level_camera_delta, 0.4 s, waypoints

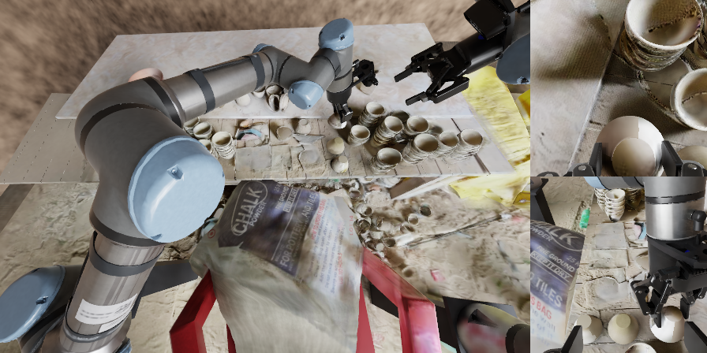R 348 347 401, -74 67 -1, -2 0 100, 87. L 261 517 485, 36 93 10, 28 -1 -96, 54. Camera 584, -5 91 41, 100 6 0

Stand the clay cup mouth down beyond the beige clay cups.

R502480500500500500501 L502529502502504503460
